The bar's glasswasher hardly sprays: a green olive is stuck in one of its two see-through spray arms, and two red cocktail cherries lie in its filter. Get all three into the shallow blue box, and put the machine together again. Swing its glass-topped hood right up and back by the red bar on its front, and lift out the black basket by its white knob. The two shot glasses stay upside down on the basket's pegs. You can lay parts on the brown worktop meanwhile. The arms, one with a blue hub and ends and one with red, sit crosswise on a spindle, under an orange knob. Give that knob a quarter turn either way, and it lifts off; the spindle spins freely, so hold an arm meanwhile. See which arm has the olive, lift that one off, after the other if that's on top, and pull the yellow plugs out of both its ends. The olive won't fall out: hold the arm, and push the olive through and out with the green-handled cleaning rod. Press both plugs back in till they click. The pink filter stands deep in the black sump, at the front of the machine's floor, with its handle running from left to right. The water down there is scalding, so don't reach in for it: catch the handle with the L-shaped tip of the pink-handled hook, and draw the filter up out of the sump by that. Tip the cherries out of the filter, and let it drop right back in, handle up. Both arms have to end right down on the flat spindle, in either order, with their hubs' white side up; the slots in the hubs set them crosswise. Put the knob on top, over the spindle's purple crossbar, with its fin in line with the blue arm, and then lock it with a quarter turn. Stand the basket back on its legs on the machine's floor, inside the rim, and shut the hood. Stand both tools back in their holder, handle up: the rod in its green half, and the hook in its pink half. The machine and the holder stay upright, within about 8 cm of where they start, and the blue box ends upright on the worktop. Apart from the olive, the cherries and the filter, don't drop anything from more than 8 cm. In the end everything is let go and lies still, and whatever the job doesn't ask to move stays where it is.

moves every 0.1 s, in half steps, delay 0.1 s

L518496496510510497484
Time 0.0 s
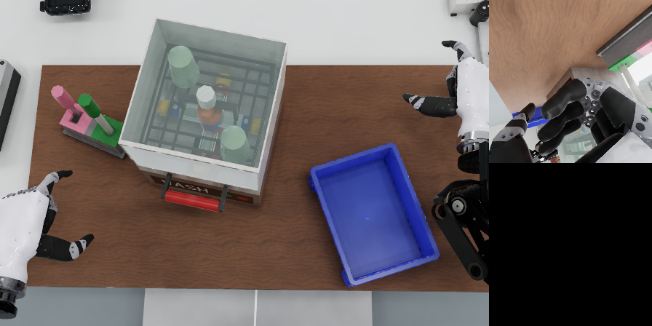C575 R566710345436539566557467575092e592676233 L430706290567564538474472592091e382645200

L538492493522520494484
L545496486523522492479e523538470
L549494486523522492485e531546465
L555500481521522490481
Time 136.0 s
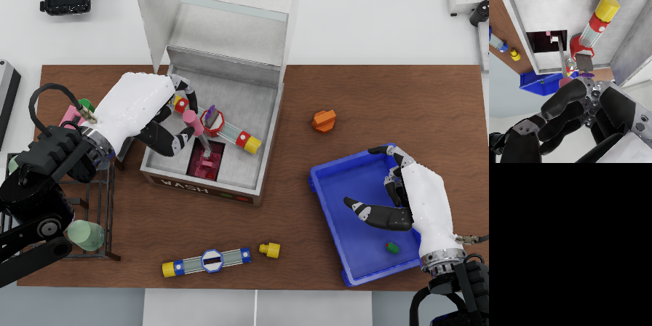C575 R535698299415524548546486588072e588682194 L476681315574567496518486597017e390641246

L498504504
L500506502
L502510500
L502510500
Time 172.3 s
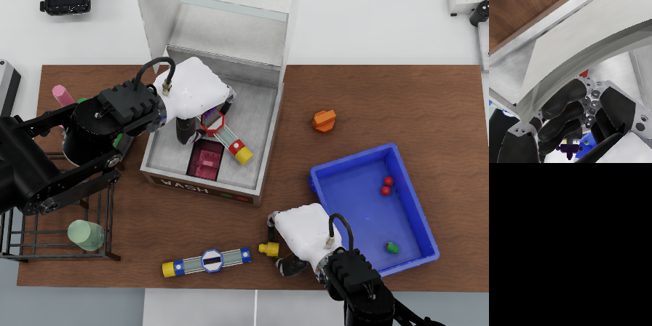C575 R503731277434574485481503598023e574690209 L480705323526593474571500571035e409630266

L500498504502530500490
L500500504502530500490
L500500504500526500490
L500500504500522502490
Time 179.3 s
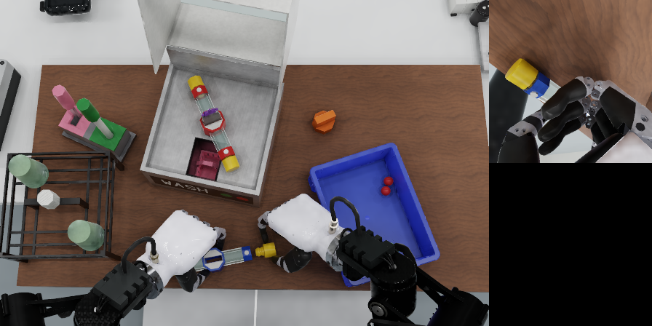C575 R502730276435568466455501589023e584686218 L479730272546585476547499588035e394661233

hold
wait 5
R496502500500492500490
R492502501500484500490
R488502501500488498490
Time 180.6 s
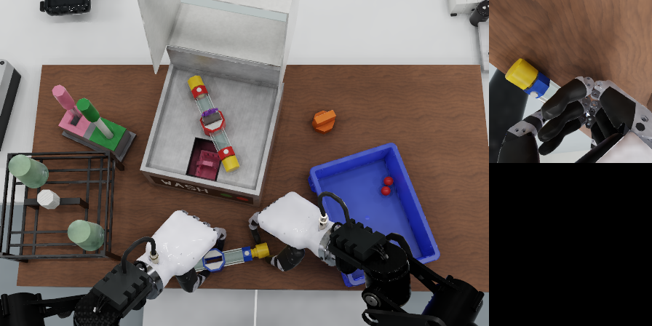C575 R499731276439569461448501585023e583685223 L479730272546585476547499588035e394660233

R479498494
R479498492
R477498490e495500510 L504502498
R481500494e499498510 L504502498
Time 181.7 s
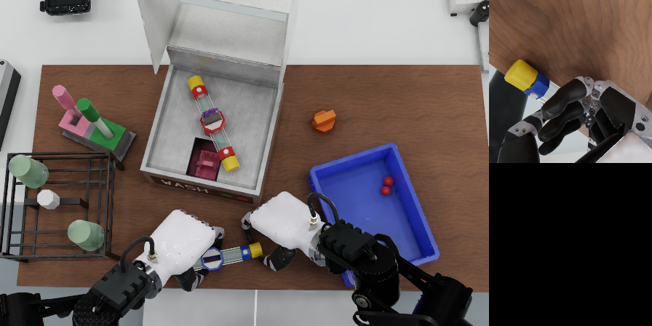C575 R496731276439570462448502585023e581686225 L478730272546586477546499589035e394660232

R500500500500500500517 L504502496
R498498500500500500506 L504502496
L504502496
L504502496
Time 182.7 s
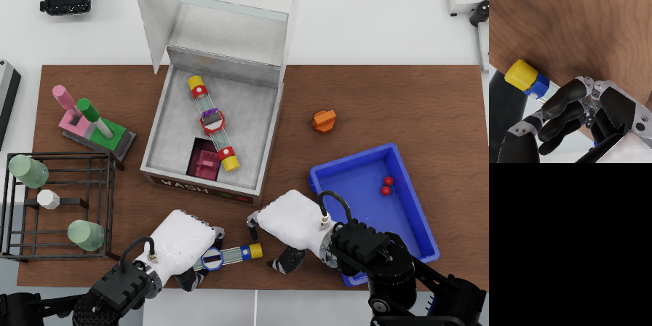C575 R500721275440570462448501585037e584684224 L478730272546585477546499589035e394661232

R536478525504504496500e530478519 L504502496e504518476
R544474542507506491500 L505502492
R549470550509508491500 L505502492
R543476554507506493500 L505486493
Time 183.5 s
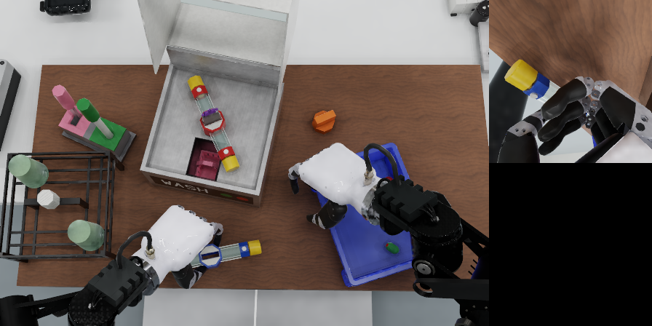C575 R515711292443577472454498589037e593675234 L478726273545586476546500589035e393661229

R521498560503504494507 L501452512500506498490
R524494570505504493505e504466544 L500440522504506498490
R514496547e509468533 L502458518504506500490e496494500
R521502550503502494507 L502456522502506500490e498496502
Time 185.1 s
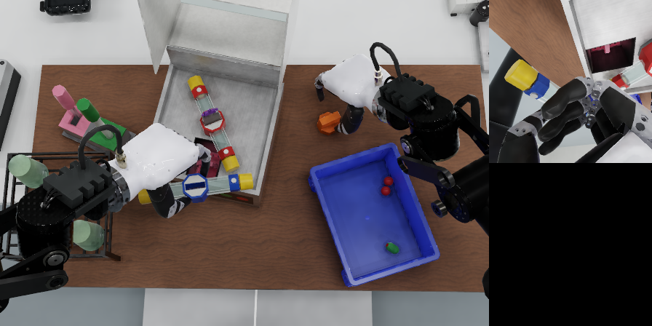C575 R527722332454586479458499591050e583662257 L475693296545584472551502586035e392652241

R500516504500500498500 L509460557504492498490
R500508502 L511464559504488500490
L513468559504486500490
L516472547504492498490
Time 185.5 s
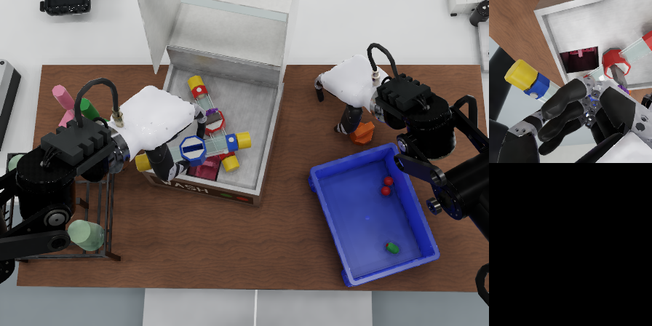C575 R528725333454586479458500591050e581662257 L475687308547585476543502590035e397651248

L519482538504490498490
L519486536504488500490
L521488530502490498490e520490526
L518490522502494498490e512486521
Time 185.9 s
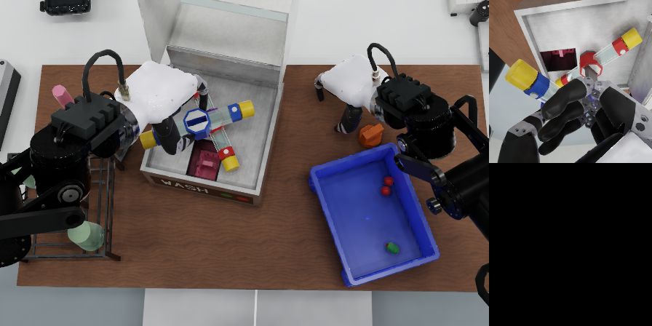C575 R528725333454586479458500591050e581662257 L477685316549585481535501594035e402651253

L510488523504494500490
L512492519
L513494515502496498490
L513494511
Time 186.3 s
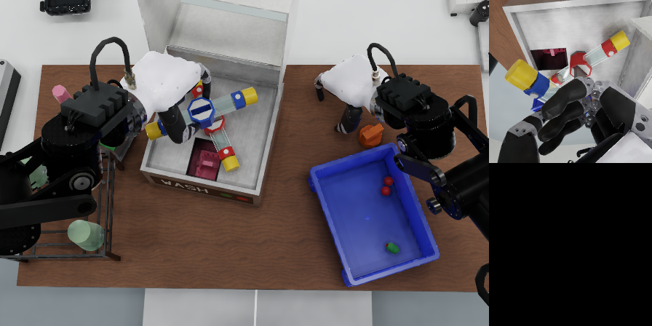C575 R528725333454586479458500591050e581662257 L478685320549585483530501595035e404650256

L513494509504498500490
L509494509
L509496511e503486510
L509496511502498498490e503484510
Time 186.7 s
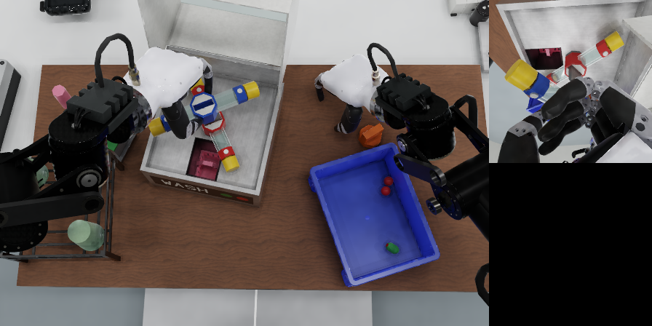C575 R528725333454586479458500591050e581662257 L479686321549586485529501596035e405650257

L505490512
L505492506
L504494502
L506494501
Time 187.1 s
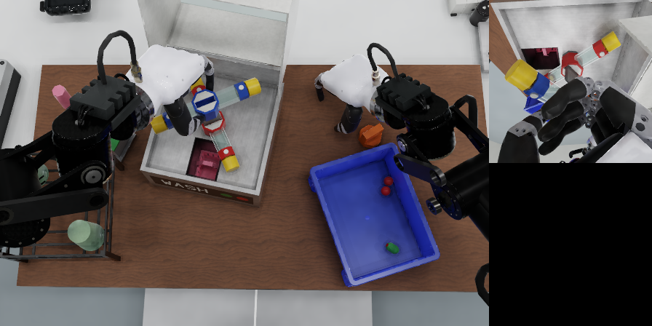C575 R528725333454587479458500591050e581662257 L479685323550585486527500596035e405648258

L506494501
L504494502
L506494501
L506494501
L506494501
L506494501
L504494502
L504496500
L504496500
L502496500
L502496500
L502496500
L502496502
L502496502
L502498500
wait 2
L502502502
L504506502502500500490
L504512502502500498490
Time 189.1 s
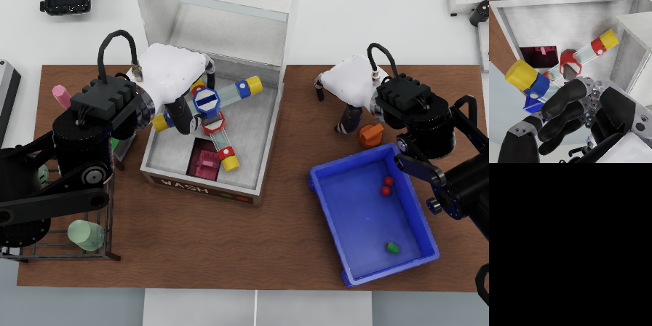C575 R528725333454587479458500591050e581662257 L480685323550586487527499596035e405648258

L504510498
L500510498
L500512500
L502514500
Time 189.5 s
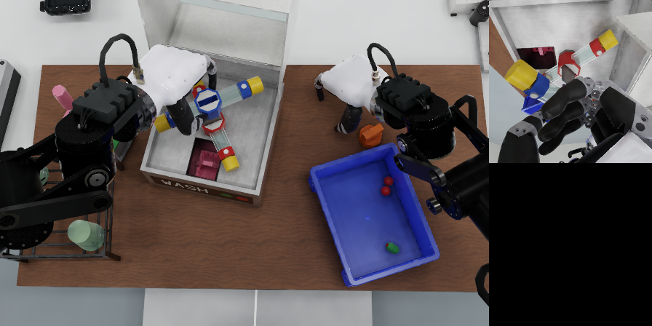C575 R528725333454587479458500591050e581662257 L480686323551585487527498596035e405649257

L502514498502502500490e496494500
L502508498e494490501
L496502502
L500506502
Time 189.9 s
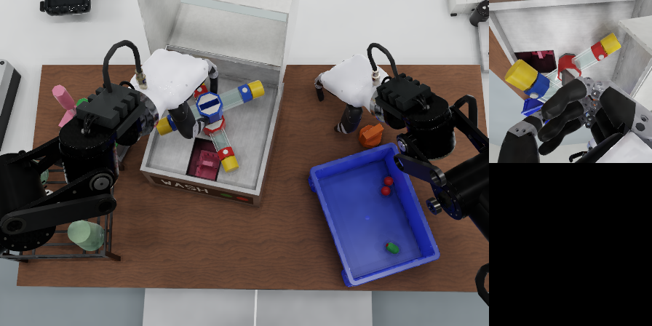C575 R528725333454587479458500591050e581662257 L480689323551585487528497596035e405648257

L498510500
L498514500
L498512500
L496516498
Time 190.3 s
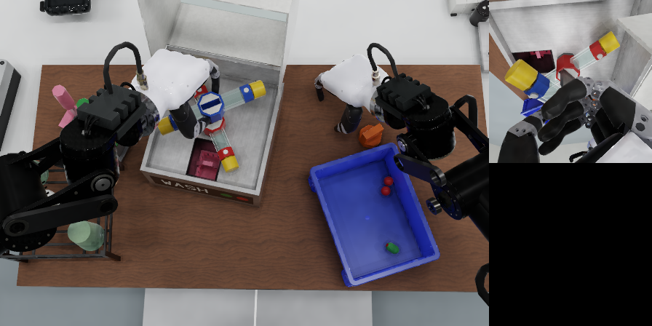C575 R528725333454587479458500591050e581662257 L481690323551585488529497596035e405649257

L498512500
L498514500
L500512500
L500510500
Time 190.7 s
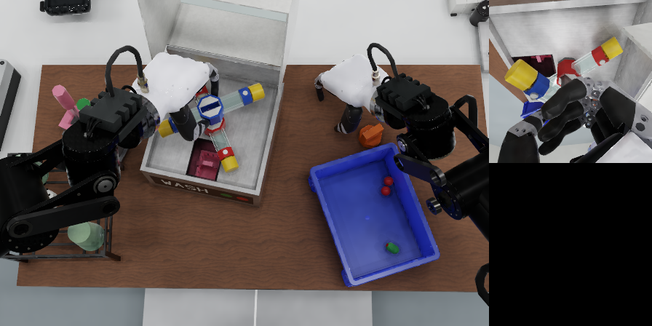C575 R528725333454587479458500591050e581662257 L480691323551585488529497596035e405649257

L500500500
hold
hold
hold
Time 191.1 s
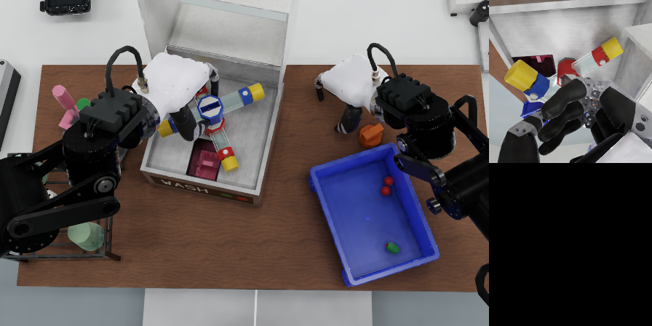C575 R528725333454587479458500591051e581662257 L480692323551585488528497596035e405649257

hold
L498500500
L498498498
L498500498
L498502500
L498504500
L498506500
L498508498
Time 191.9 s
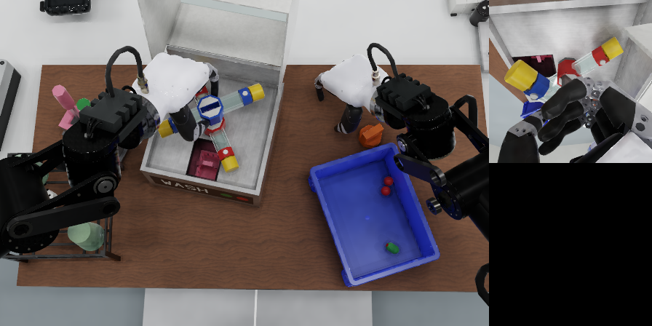C575 R528725333454587479458500591051e581662257 L480692323551585488528497596035e405649257

L498510498
L498512498
L500514500
L500500500
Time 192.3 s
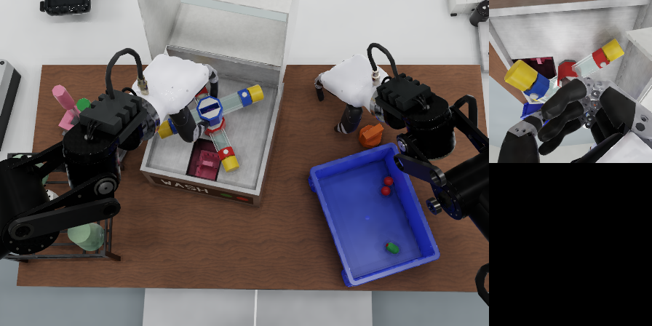C575 R528725333454587479458500591051e581662257 L480692323551585488529497596035e405650256

hold
hold
hold
hold
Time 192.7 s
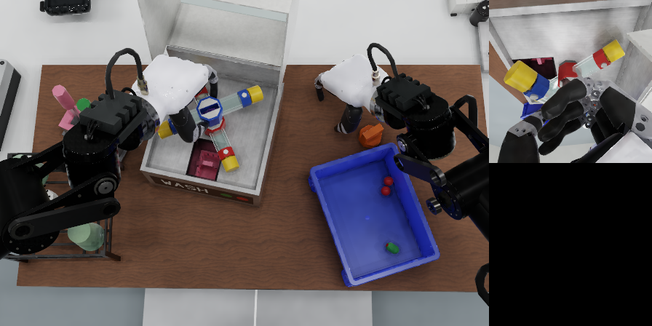C575 R528725333454587479458500591051e581662257 L480693323551585488528497596035e405650256

hold
L498500498
hold
L498502500
L498504500
L498506500
L498508498
L498510498
L498510500
L500510500
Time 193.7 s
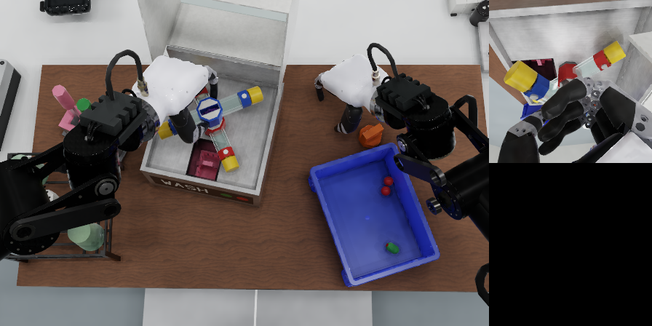C575 R528725333454587479458500591051e581662257 L480694323551585488528497596035e404650256

L500510500
L498512498
L498514498
L498514500
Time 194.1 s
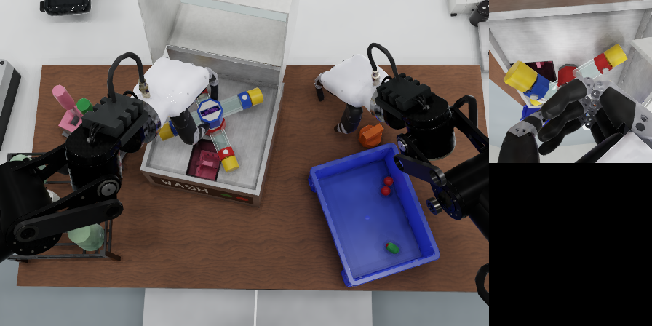C575 R528725333454587479458500591051e581662257 L480695323551585488528497596035e405651256

L500512500
L498512500
L498512500
L498510498
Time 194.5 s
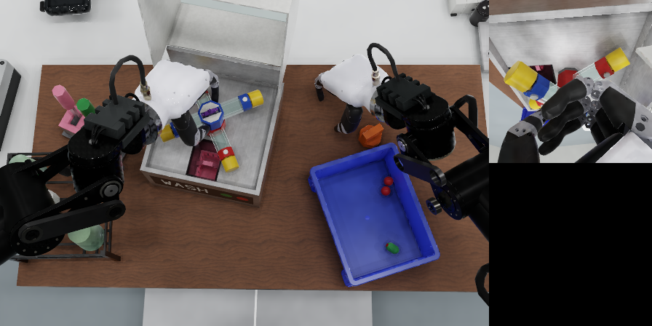C575 R528725333454587479458500591051e581662257 L480697323551585487529497596035e405651256

L498506498
L500500500
hold
hold
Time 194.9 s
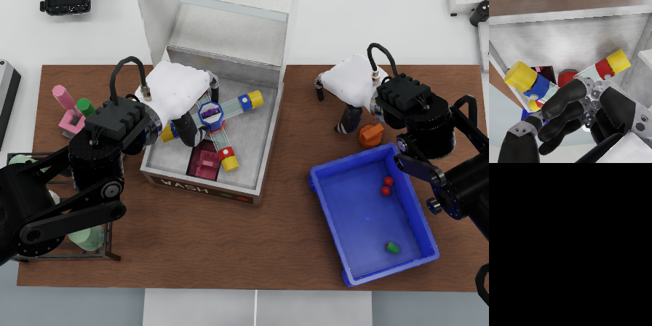C575 R528725333454587479458500591051e582662257 L480698323551585488528497596035e405652256

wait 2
R506486499508486497500 L500500500500500500521
R512470497514474495500 L500500500500500500521
R522468498515470493496 L500500500500500500517
R524474498515470491500 L500500500500500500505
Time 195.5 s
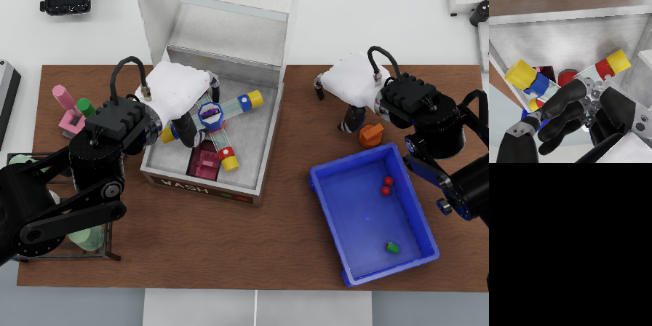C575 R528721333459589479446495584051e585659257 L480698323551585488528497596045e405651256

R526484494513470491500 L496480496498498498500
R525490492513470493500 L492460495498498496500
R529496491515470493500 L477458494495492492500
R531498491515470493500 L467466491489488489500
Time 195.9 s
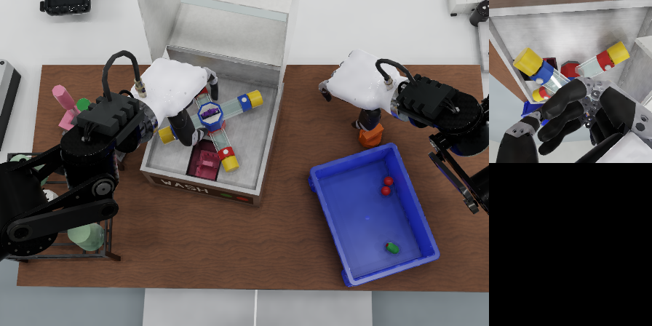C575 R533718331469593481428490569051e590655257 L479692322554583487526498596046e403650255

R529500489513470493500 L459484490483484485496
R531500491513472493500e518464502 L457494490482480483500
R529500491513472493500e517460507 L461510491480478484500
R534500493515470489500 L467518493480480482500e476488482
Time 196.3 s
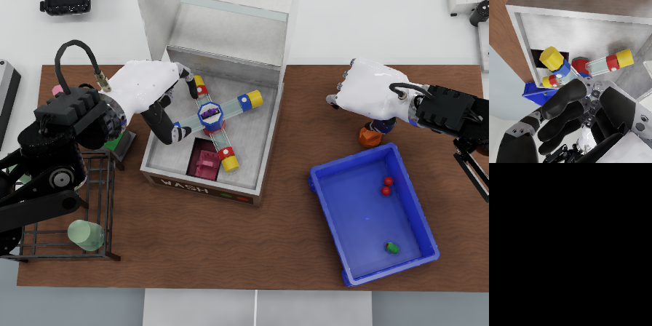C575 R537718329476596485414487550051e593651256 L473688320565574485515507599046e399649252

R530504493515470491500 L474524496482482483500e479484488
R528506494513470493500 L474520502487484489500
R526510494513472493500e497482508 L486518501491490493500
R522510496513474493500e495478512 L492516499495494494500
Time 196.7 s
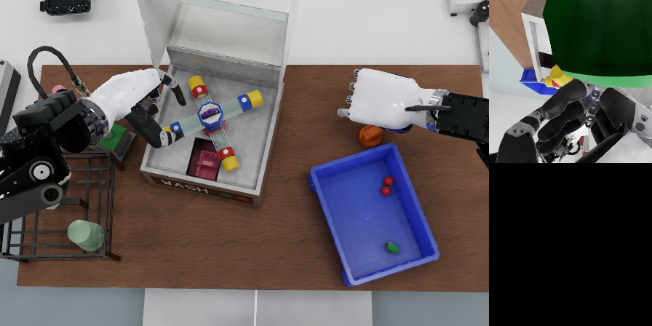C575 R542719327485598491404488527051e594648256 L469692320575565485505517598046e396647249

R518506498507484493500 L498510498e492484501
R512506499504492496500 L498506498e493476507
R506508497504492498500 L493494507
R508510497504492498500 L494496503
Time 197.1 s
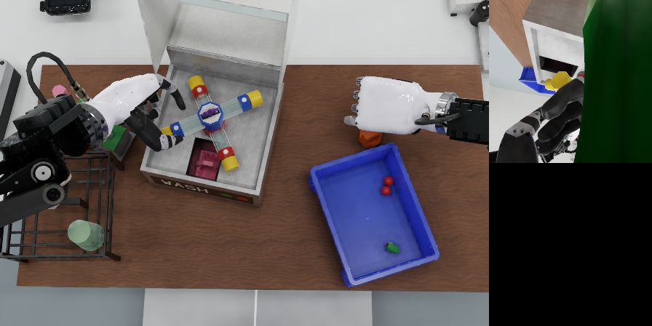C575 R545720327489599496402490515051e593645258 L469693319576563485504519598046e395646249

R506512495502492498500e491486511
R506512495e491484513 Le497480506
R508508499502496498500 Le495474508
R504506500 L497492506
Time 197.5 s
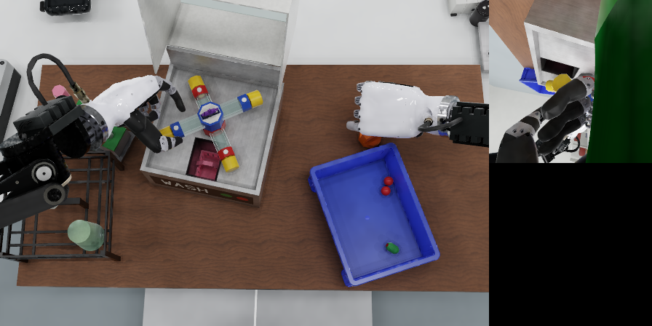C575 R546722326490599497401491511051e592644259 L469694319576563485503519598046e394644250

R502506498 L498496504
R500504496
hold
hold
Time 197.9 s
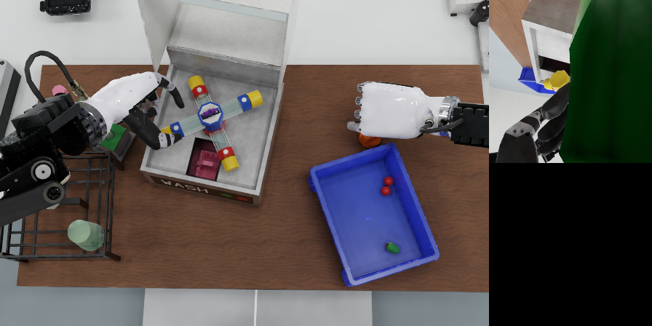C575 R546723326490599497401490510051e592644260 L468693319576563486503518598046e394642250

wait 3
R502514498 L500508500
R504526498 L504516498
R500528496 L506520495498498500500
R498518498 L508514495e503490508
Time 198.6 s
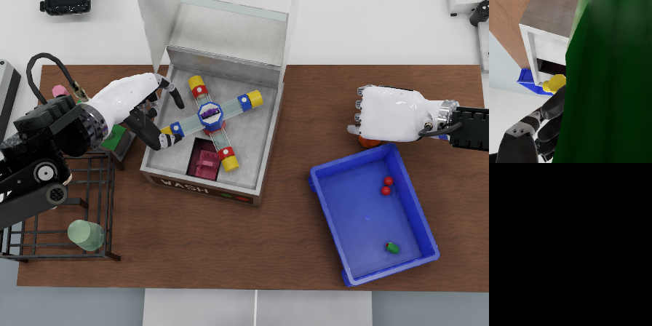C575 R547726325490599497401491510051e591646260 L468695320576563486503518598046e394643250

R498512498 L506512497e503486510
R498512498e489500507 L503500506
R498512498e489498507 L502508502
R498510500 L504510500
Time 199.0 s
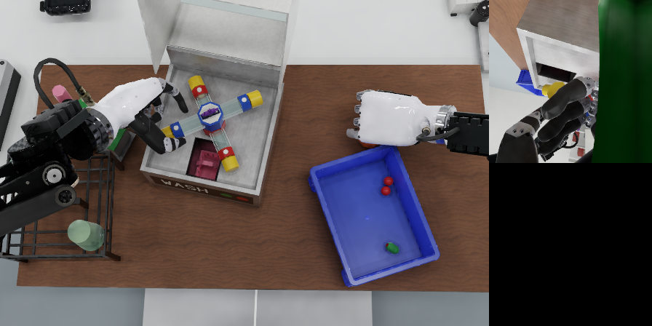C575 R547729325490599497401490510051e589648260 L469697319576563486502519598046e395641251

R496508502 L506510497
R498510500 L506510495e503488508
R498510498 L506512495e503486510
R498506498 L503498506
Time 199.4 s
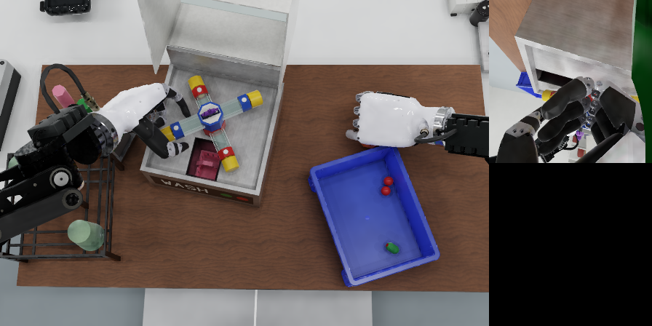C575 R547731325490599497401491510051e588648261 L470700318576563485502520598046e395641252

R496502500500498500460 L500498504500500500460
R496500500500498500460 L500500500500500500460
R496500500500500500469 L502500500500500500478
R496500500500500500469 L502500498500502500478
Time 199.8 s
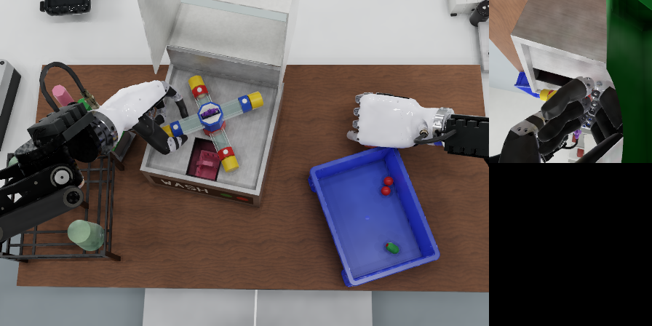C575 R547732325491600497401491510035e588649261 L470700319576563486502519598025e395640253

R498500500500498500469 L502500498500502500478
hold
hold
hold
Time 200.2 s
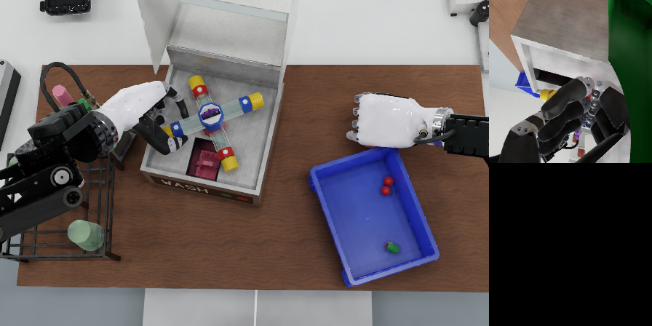C575 R547732325491600497401491509035e588649261 L470700319576563486503519598025e395640253

hold
R498470502
R496442504
R497426506
R492426501502504500490
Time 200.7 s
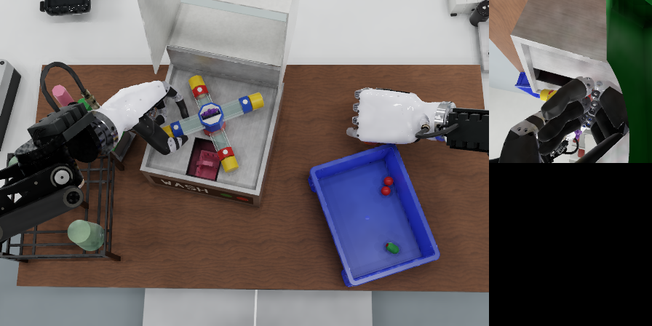C575 R546725325491599496401491509035e591644260 L470700319576563486503519598025e395640253

R473426488504506498490
R458426476504508496490
R440422461503508494490
R434420456503512494490
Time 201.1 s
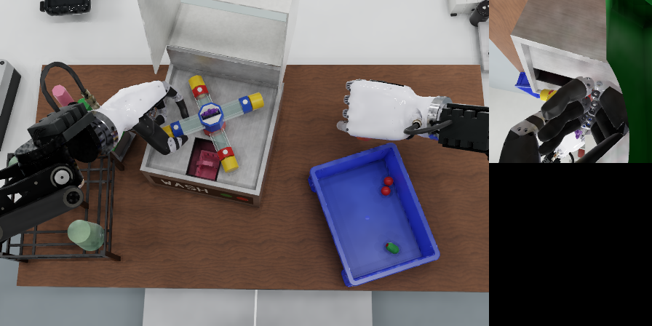C575 R539710321493600498401494515035e597632258 L470700319576563486503519598025e395640253

R428418456504510496490
R426416462504510496490e492446501
R421420471504510498490e479454512
R416424475504508498490
